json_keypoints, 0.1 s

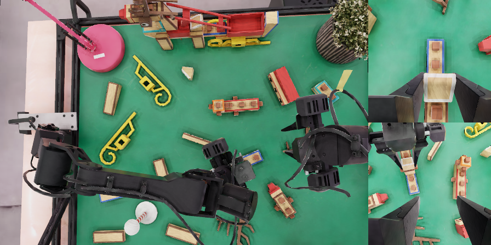R 3 -161 207, 0 56 -83, 98 16 11, 43. L -69 -62 77, 19 -45 -87, -91 -41 1, 31. Camera 13 -20 822, 5 13 -99, 0 -99 -13
{"right": {"points": [2.5, -228.4, 306.0, -28.0, -165.9, 203.1, 34.0, -155.9, 210.3]}, "left": {"points": [-92.1, -8.6, 181.6, -92.5, -72.5, 76.9, -46.0, -51.7, 76.5]}}

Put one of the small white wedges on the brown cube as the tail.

{"right": {"points": [2.5, -228.4, 306.0, -28.5, -166.0, 203.1, 34.6, -155.8, 210.4]}, "left": {"points": [-92.3, -7.9, 177.1, -86.0, -68.5, 72.1, -52.9, -53.7, 71.8]}}
